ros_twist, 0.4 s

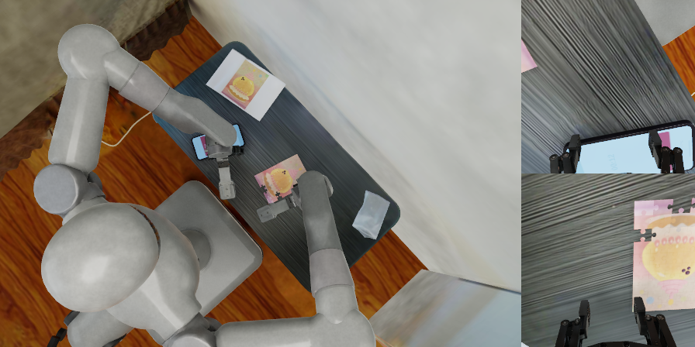R 414 -133 72, 0 0 -100, 23 97 0, 45. L 329 120 49, 0 0 -100, -85 53 0, 69. Camera 263 -116 1330, 8 9 -99, 75 -66 0

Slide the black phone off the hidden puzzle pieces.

right_twist: {linear: {x: 0.000, y: 0.000, z: 0.000}, angular: {x: 0.00, y: 0.00, z: 0.00}}
right_gripper: {position: 0.044}
left_twist: {linear: {x: -0.018, y: 0.012, z: -0.003}, angular: {x: -0.01, y: 0.00, z: 0.33}}
left_gripper: {position: 0.070}
